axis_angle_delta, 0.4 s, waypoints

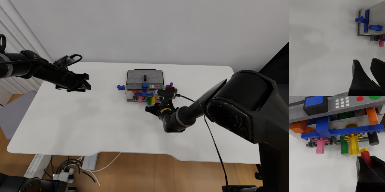R 355 -55 88, 69 18 -70, 3 -97 -23, 13. L 366 254 207, 28 -36 -89, 7 -92 39, 22. Camera 22 -2 684, 54 2 -84, 3 -100 0

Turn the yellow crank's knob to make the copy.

right position: 0.2 2.1 0.7; rotation: 0.87 -0.45 -0.18 2.3; gripper: 0.5
left position: 0.0 0.0 0.0; rotation: -0.44 0.88 0.18 0.1; gripper: 2.1
